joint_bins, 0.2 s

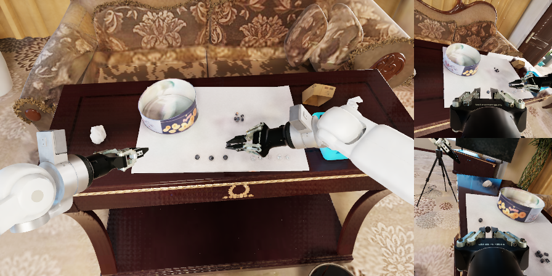R joints 26 48 -69 72 62 -4 -42, 654 -34 78, 29 80 -52, 95 -21 21, 14. L joints -80 -23 118 -112 -130 17 -5, 577 190 167, 68 -52 -51, -36 -85 39, 24. Camera 86 58 765, 66 -3 -75, -5 -100 0

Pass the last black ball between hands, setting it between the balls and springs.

133 125 125 131 136 98 130 0 121 137 132 121 135 127 121 62
